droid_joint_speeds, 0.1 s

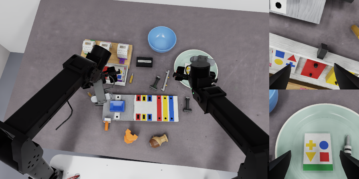R joints 16 107 66 -5 16 14, 479 -217 59, 71 -7 -70, -9 -100 1, 74. L joints -22 111 89 -55 -5 141, 397 164 78, 24 -1 -97, -30 95 -8, 64. Camera 144 5 763, 31 3 -95, 9 -100 0

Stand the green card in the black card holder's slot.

[-0.02, 0.07, 0.01, 0.04, 0.00, 0.00, 0.20, 0.06, -0.12, -0.24, 0.15, 0.04, -0.16, 0.32]
